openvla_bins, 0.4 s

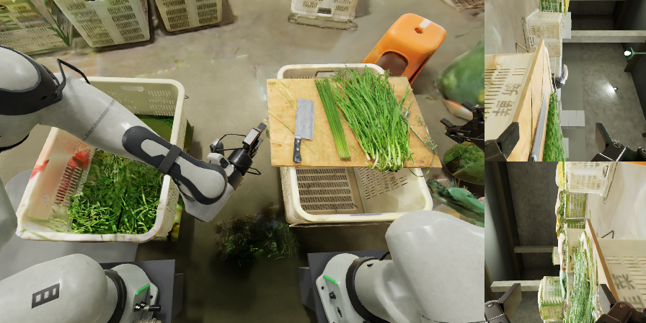R 744 -179 793, -53 -75 39, 2 45 89, 88. L 70 -102 763, 57 -75 34, 2 -40 -91, 87. Camera 711, 2 -40 -92

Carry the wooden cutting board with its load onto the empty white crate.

done
